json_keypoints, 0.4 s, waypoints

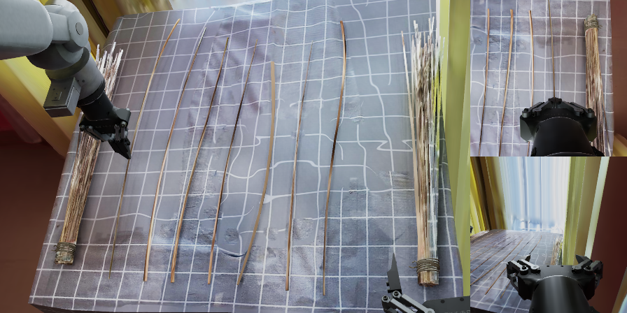R 300 -218 177, 96 15 -25, 16 -99 2, 102. L 534 319 37, -9 0 -100, -5 100 0, 2. Camera -8 -197 869, 52 30 -80, 14 -96 -26
{"right": {"points": [184.9, -235.8, 206.3, 290.4, -158.1, 175.6, 309.3, -278.4, 177.7]}, "left": {"points": [545.4, 319.5, 156.6, 533.5, 330.4, 37.2, 534.6, 308.2, 37.1]}}

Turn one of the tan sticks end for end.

{"left": {"points": [530.8, 309.6, 190.1, 518.2, 319.2, 70.8, 519.3, 299.2, 70.7]}}
